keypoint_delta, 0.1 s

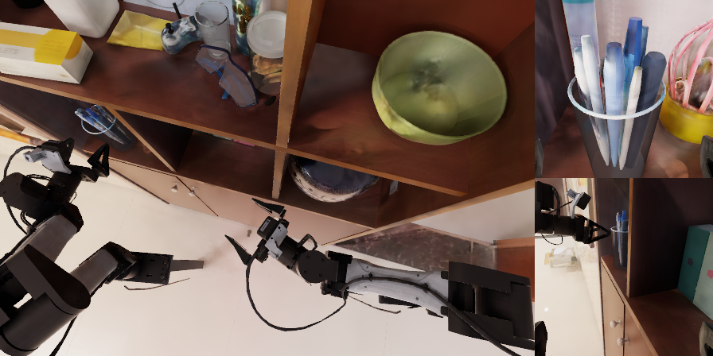R -50 594 88, -82 2 57, 57 -2 82, 98. L -472 638 291, 17 18 97, 99 -3 -17, 98. Camera 781, 0 95 30, 100 0 0

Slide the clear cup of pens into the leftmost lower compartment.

L499504499505502500496503501
